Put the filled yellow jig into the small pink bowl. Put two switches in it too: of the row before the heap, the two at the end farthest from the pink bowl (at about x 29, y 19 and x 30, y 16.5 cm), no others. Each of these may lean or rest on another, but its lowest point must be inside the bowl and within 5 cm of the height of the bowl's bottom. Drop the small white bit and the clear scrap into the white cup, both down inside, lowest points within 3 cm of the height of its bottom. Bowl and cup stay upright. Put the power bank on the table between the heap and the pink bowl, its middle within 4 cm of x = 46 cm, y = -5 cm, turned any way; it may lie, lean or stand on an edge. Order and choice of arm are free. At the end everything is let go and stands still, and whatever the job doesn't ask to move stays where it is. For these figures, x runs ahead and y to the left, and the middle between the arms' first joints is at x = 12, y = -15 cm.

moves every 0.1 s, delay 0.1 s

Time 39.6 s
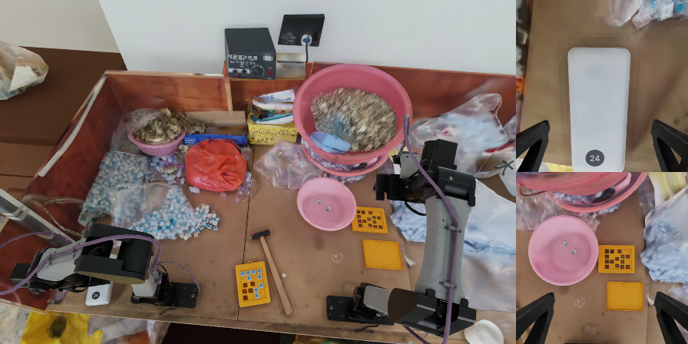C556 R597672350502589546600501493090 L379730309500596528599497510088

L499503496
L499503496
L500503495
L499503496
L500503496
L500503496
L500503496
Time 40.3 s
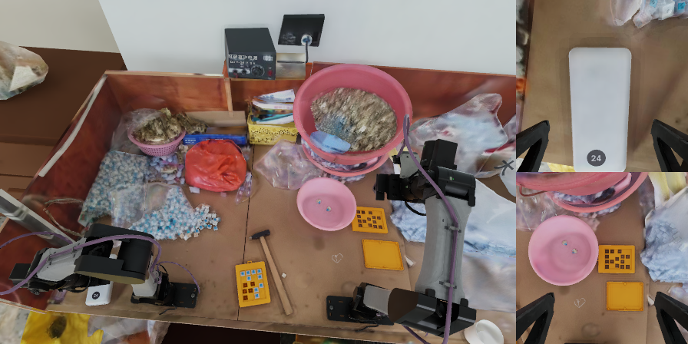C556 R597672350502589546600501493090 L379730309499596528600498510088

L501512496
L501520495
L501528495
L499530495
L496528496498500502500
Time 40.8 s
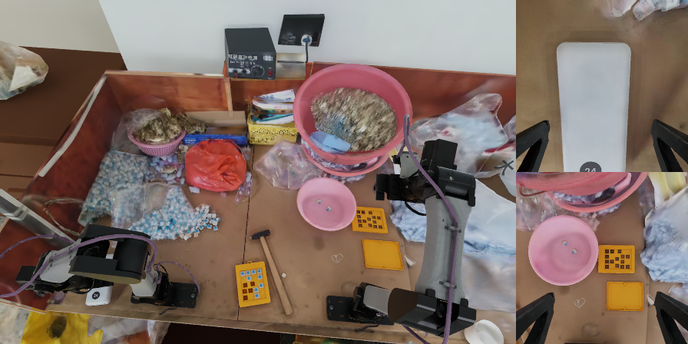C556 R597672350502589546600501493090 L380736309501596528599496509088

L495526496498500503500
L494517496498500504500
L494510496498500503500
L495504496498500503460
